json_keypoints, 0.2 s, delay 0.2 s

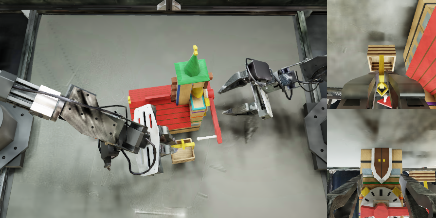R 75 -147 69, -12 86 -50, -99 -14 0, 54. L -63 -9 113, 8 -50 -86, 99 15 1, 8. Camera -267 12 839, 38 0 -92, 1 -100 0
{"right": {"points": [89.5, -250.4, 128.6, 111.2, -142.0, 69.2, 38.2, -152.6, 68.9]}, "left": {"points": [-72.9, 50.5, 217.0, -49.1, -6.9, 113.4, -76.4, -11.0, 113.1]}}

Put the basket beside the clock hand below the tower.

{"right": {"points": [89.5, -250.3, 128.5, 111.4, -141.8, 69.0, 37.8, -152.6, 68.8]}, "left": {"points": [-67.3, 37.5, 221.2, -47.4, -21.6, 118.2, -67.2, -24.6, 118.0]}}
